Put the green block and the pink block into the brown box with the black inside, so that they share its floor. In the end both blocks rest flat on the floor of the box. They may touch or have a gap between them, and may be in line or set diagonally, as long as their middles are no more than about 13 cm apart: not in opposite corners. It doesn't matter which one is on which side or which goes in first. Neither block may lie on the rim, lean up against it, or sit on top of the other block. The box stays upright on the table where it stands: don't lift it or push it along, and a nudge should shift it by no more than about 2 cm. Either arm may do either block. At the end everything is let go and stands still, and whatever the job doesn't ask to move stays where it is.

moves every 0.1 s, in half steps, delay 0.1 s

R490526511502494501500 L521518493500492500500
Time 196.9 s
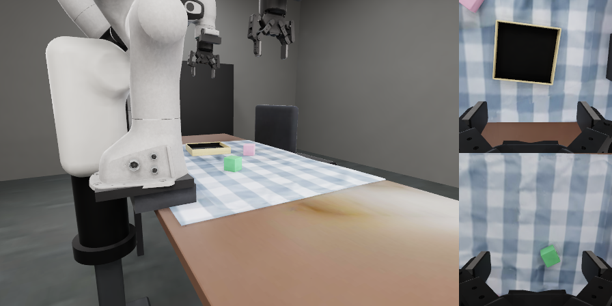C512 R533477444501600500412501452085e429394387 L473482553494600499411494455085e372394499

R481550521503490503500 L541534483500484500500
R466592537508480506500 L571562472500472500500
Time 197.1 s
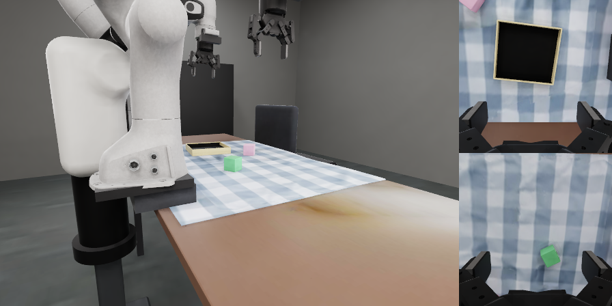C512 R533478444501600500413501451085e429394387 L474482553495600499411495454085e373393499

R453626551511474510500 L595588458500462500500
R443654560512470514500 L613610451498456500500
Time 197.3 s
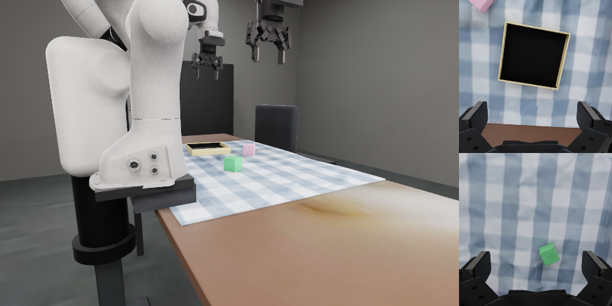C512 R531483447500600502415501448085e430394387 L479485552496600500414497448085e377392500

R439668563512468514500 L622624445498454500500
R438676563512468514500 L627632445496452501500
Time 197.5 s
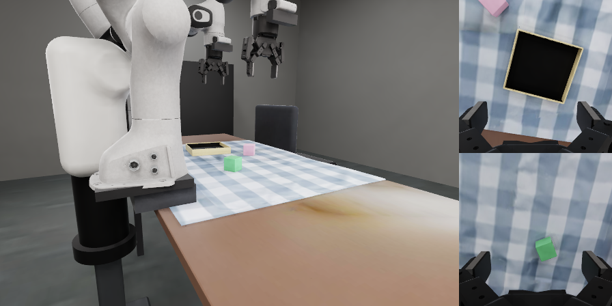C512 R526496453496600505420500440085e435392387 L489495548498600501422499437085e387388504

R439678561512468514500 L630632445496452501500
R440680556512468514500 L631634446496450501500
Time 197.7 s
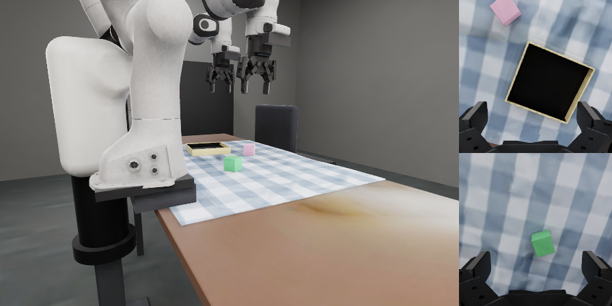C512 R523505456494600508424500435085e440390389 L495502545498600501428500431085e395387507

R443682553510468516500 L631636448496450501500
R451674543510468514500 L627644454496452501500
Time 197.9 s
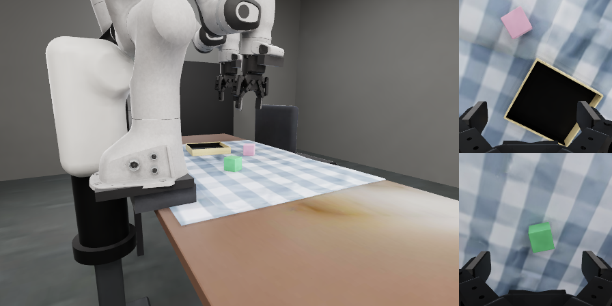C512 R518517461490599511429501430085e449388394 L504510541499600501437500423085e407386511

R460668537508468515500 L622650459499452502500
R475642523505472511500 L605650467499452502500
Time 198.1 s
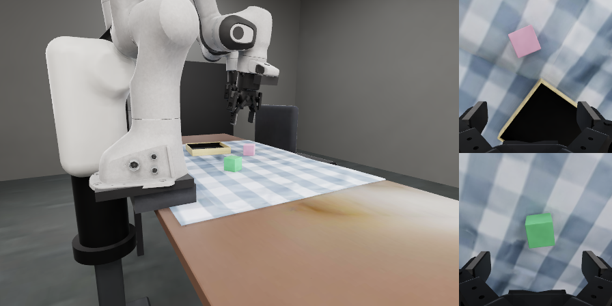C512 R513529465486598514435501424085e460386402 L512520537500600500446500416085e420388517

R487618514502476508500 L590648471498452500500
R502578510499484502500 L565626480498460500500
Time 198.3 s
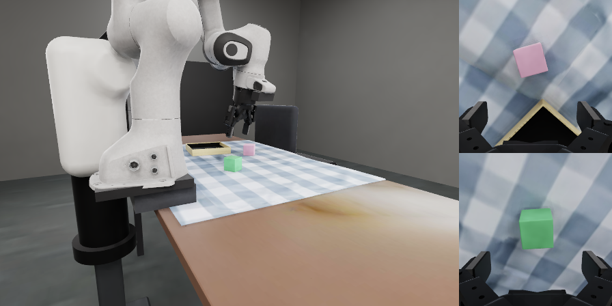C512 R510538467481597515440501420085e468387411 L519530535500600500457500410085e431392522

R510546508498490500500 L543606489500466500500
R512524505 L526568498502478501500
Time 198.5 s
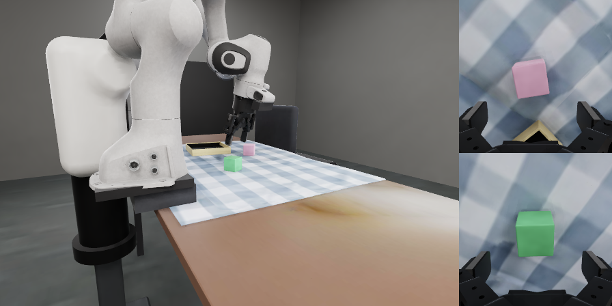C512 R509544467480597514443500418085e473388418 L524539533500600499466499406085e440396526

R509512504 L517536502502488501500
R506508500 L513514503502494500500
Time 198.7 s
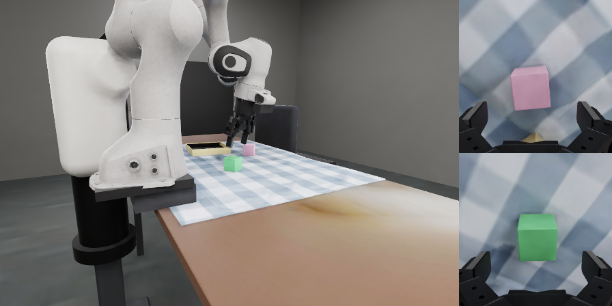C512 R510545468479597513444499417085e474389421 L525544533500600499471499404085e445399527

R504508499 L509504502
R504508499 L506504500
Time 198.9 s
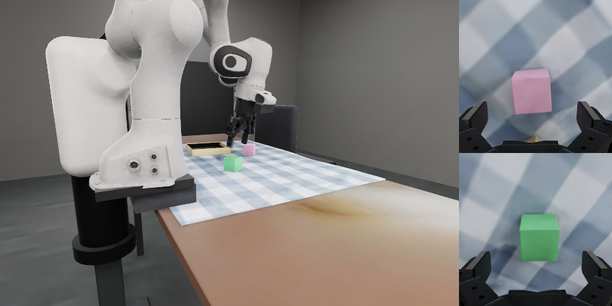C512 R510545468480597514444500417085e474389421 L526545533500600499472499404085e446399528

R502508500 L502506500
R502506500 L502506500
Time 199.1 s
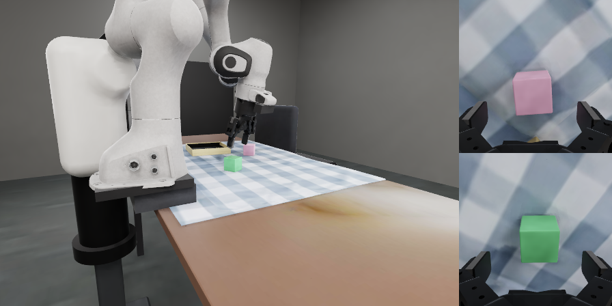C512 R510546468480597514444500417085e475389421 L526545533500600499473499404085e446399528

L502506500
L500504500
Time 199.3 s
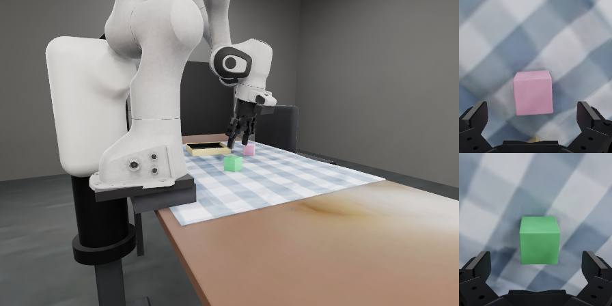C512 R510546468480597513444500417085e475389422 L526545533500600499473500404085e446400528

hold
hold
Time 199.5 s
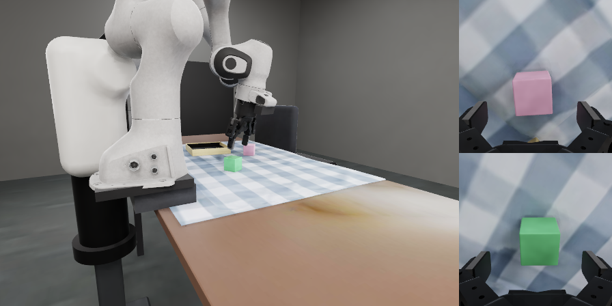C512 R510546468480597513444499417085e475389422 L526545533500600500473500404085e447400528

hold
hold
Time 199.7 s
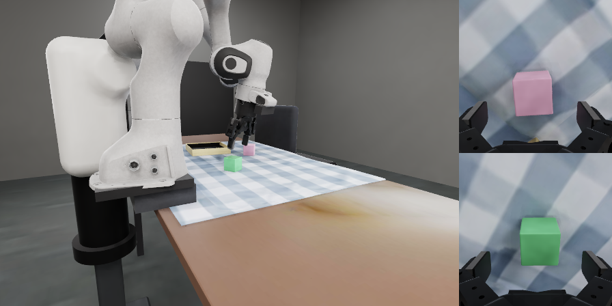C512 R510546468480597513444500417085e475389422 L526546533500600500473500404085e447400528

hold
R492524502 L500528502
R489550505 L500556502500498500500
R483572506 L500576502500496502500
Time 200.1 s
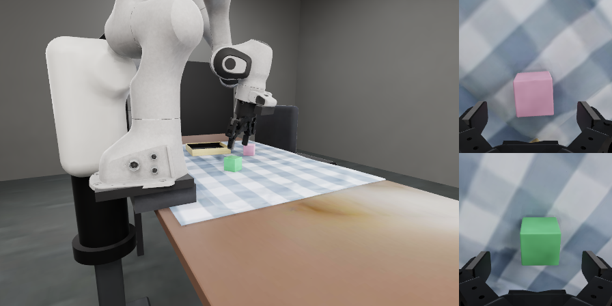C512 R510547468480597514444501417085e476390424 L526547533500600500473500404085e448400528

R481586507 L500588500500494502500
R485582508 L502576500499492502500
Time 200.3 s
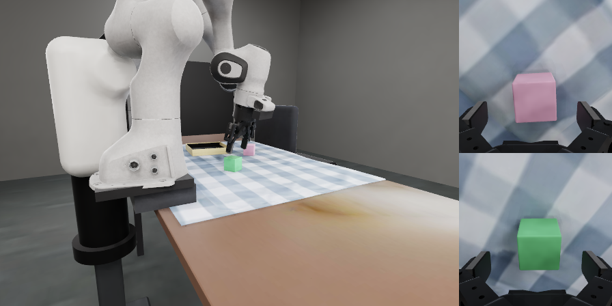C512 R509551468480597515443501418085e478392428 L526552533500600500474500403085e451403529

R490570511 L504562501500492500500
R496550509 L507540502500494500500
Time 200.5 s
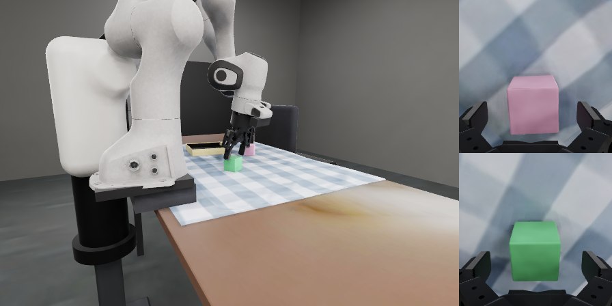C512 R507557468480597514444500417085e481395434 L525558533499600500476500403085e455406529

R501534510 L507524502500494500500
R504522509502500501460 L506512500500496500460
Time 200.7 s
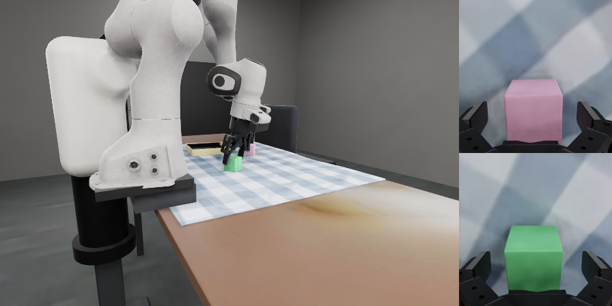C512 R507560468480597513444499417085e483397439 L525562533499600500477500403085e457408530

R504512507502500501460 L506504500500498498460
R504508507502500501460 L504502501500498498460
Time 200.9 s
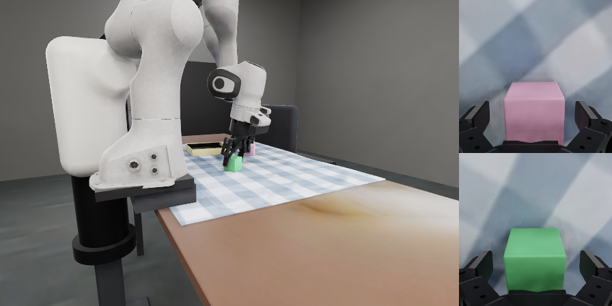C512 R507562468480597513444499417076e484398440 L526563533499600500478500402077e458409530

R501504506502500500460 L502500501500498500460
R500502506502500500460 L500500500500498500460
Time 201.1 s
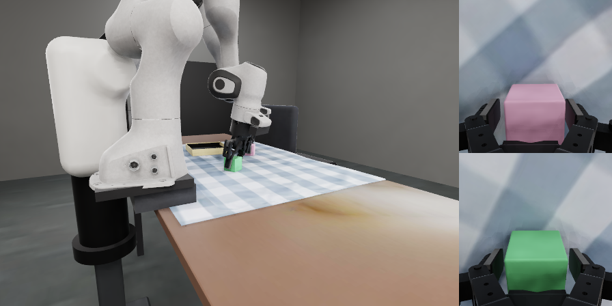C512 R507562469480597513444500417052e485399441 L526563533500600500478500402053e458410530

R500502506500500500460 L500500500500500500460
R499478504500500502460 L500474500500500500460
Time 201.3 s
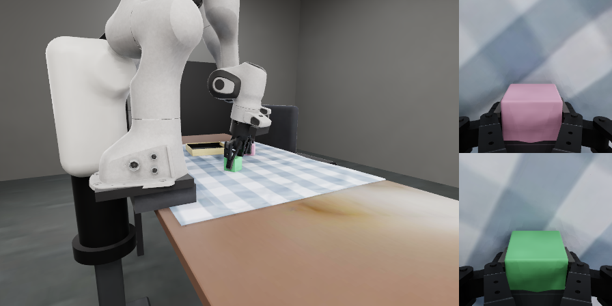C512 R507562469480597513444500417042e485399441 L526563534500600500479500402042e458410530

R501456504500500502460 L500448500500500500460
R495422514500492502460 L482414509500490500460
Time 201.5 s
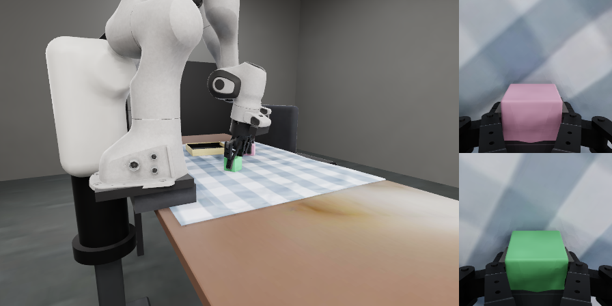C512 R507562469480597513445500416041e485399440 L527562534500600500479500402042e458409530

R483390521500484502460 L459384517500480502460
R457386550503470503490 L407392534499466502490
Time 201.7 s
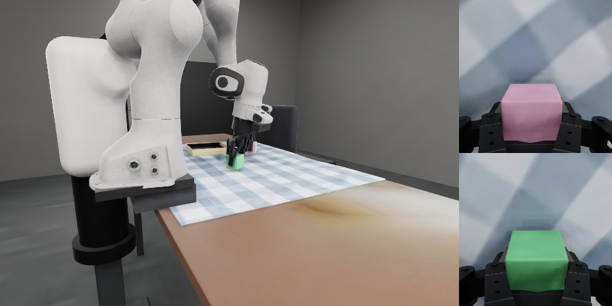C512 R509559471480597512448500414041e483397437 L528558535501600501480501402042e456407529

R432394575503460503490 L362410549497456503490
R419422588501454504490 L327444560497450503490
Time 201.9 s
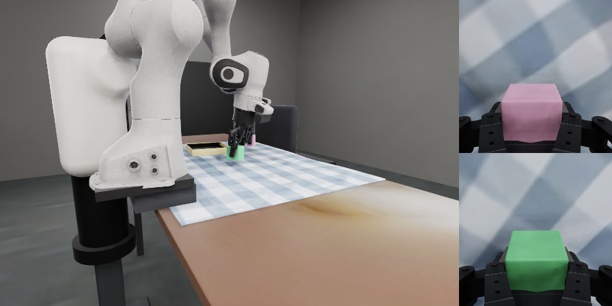C512 R508552476479597511456501410041e479393432 L525551537501600501488501401042e450402528

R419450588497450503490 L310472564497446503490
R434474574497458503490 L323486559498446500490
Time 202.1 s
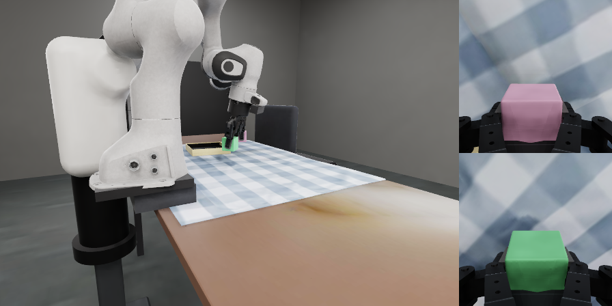C512 R503546483478597510468502405042e475391428 L514548543500600501500501400042e443398528

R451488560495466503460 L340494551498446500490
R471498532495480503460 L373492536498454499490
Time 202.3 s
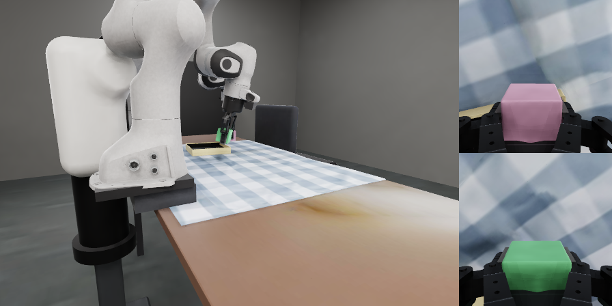C512 R498543490477597508480503402044e473391428 L501549548499600501514501401042e438395529

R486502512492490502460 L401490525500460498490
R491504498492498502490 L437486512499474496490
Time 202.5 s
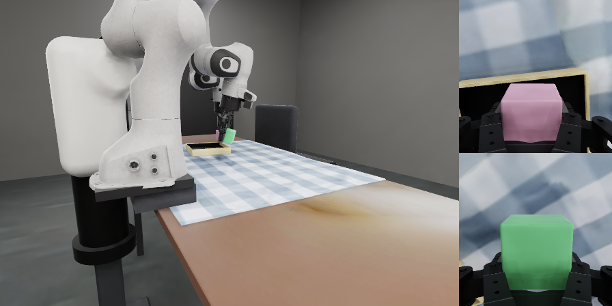C512 R496543493477597506485503401041e473391430 L492550552498600500525501403042e435394529

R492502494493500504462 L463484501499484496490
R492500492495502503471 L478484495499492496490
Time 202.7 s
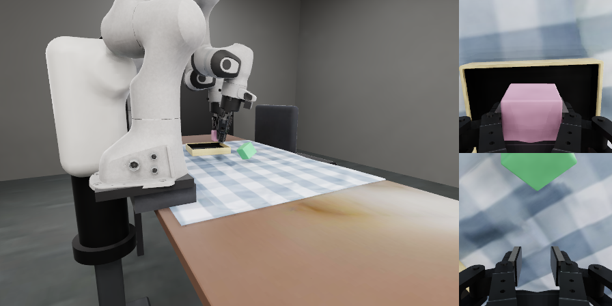C512 R496544493477597506487503401024e473391430 L488550553499600500531501405042e433393529

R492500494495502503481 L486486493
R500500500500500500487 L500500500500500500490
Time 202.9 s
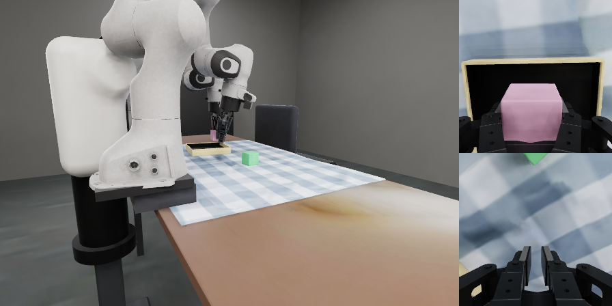C512 R496544493476597505487502401008e473391430 L488549553499600500532501405042e433393529

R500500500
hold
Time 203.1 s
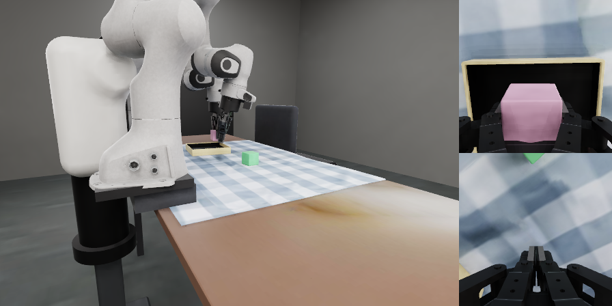C512 R496544493476597505486501401001e473391430 L488549553499600500532501405042e432393529

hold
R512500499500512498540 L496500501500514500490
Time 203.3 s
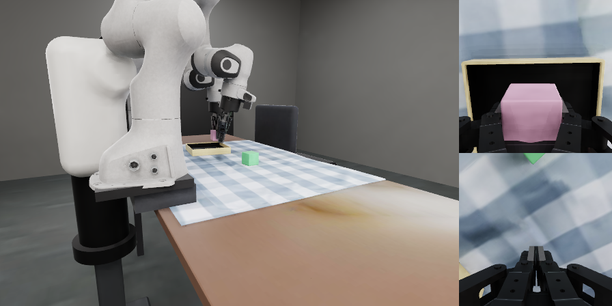C512 R496544493476597505486501401001e473391430 L488549553499600500532501405042e432393529

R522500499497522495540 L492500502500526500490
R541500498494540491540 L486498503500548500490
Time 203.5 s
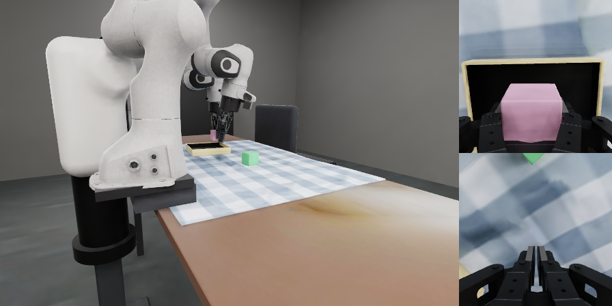C512 R496544493476597505484501401009e473391430 L488549553499600500530501405042e432393529

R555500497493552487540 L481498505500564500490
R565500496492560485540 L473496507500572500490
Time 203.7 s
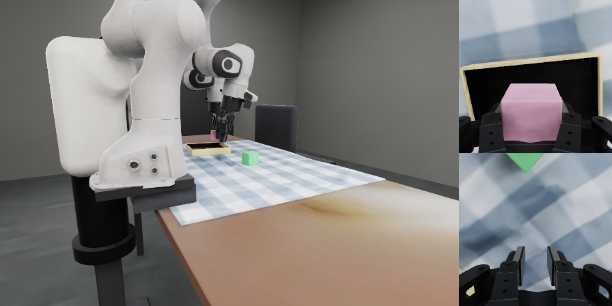C512 R498543493478597505474499403027e474391430 L488549553499600501520501402042e432393529

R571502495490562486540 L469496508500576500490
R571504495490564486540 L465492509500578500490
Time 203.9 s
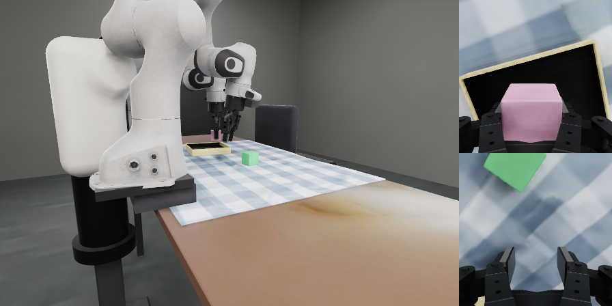C512 R503543492482598506460498408045e474391430 L487550554499600500503500400042e432393529

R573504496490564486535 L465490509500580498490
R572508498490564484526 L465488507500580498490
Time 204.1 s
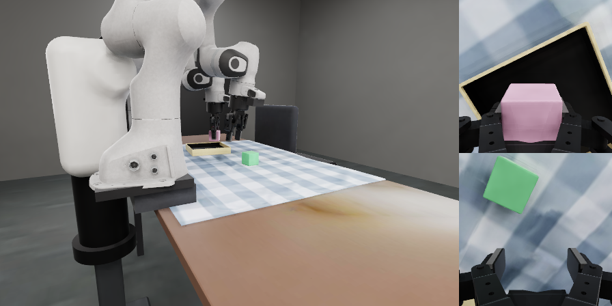C512 R509543491486599505446497416063e475392430 L485550554499600500485500401042e431393530

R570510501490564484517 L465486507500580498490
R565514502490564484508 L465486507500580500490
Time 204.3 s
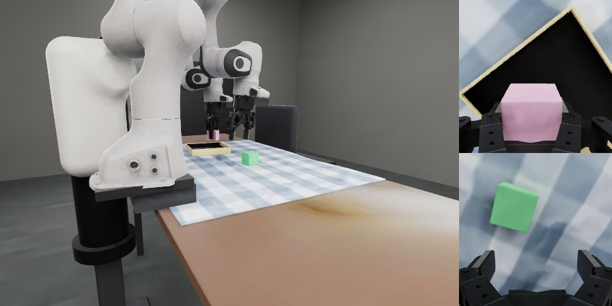C512 R514543491490599504433496426081e476392431 L483550555499600500466500406042e430392531

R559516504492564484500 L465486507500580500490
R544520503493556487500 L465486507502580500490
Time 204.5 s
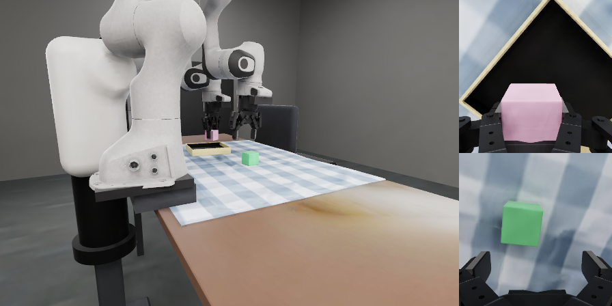C512 R519544490494600503421497438085e477393432 L482550555499600500449499414042e429392531

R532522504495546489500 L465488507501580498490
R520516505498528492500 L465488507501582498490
